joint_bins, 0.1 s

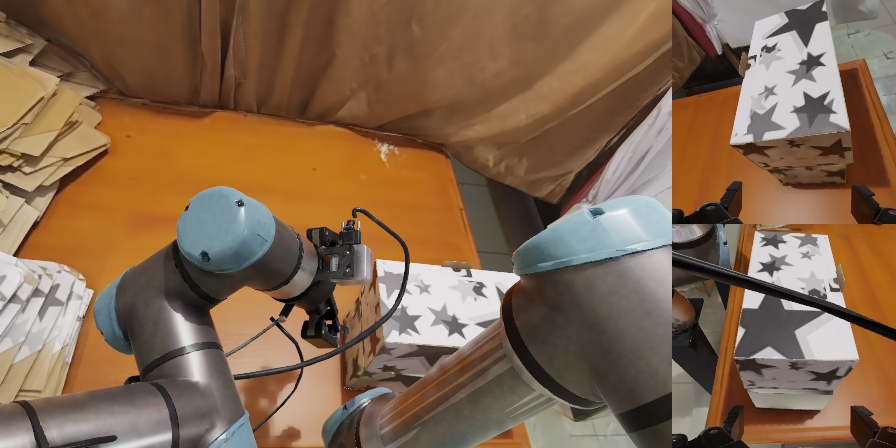R joints 20 -80 90 -67 -77 19, 320 -591 244, 2 57 -82, 100 -4 0, 87. L joints 22 -94 125 -159 -92 -151, 322 -183 242, 20 -58 -79, -96 4 -27, 87. Camera 0 2 855, 57 -24 -78, -7 -97 24

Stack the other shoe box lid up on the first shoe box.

128 128 125 131 128 128 254 128 126 127 131 128 128 254
